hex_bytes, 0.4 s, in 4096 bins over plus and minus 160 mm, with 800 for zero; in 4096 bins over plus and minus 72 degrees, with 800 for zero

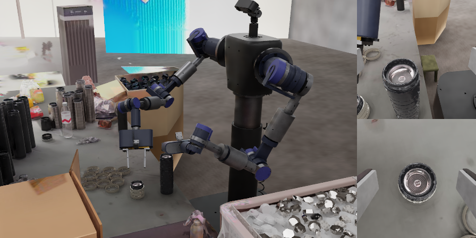R -195 825 1631, 5 78 -62, -100 0 -9, 67. L -15 702 1593, -24 34 91, 97 0 26, 88. Camera 974, 0 34 94, 100 0 0

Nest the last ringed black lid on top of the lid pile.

done
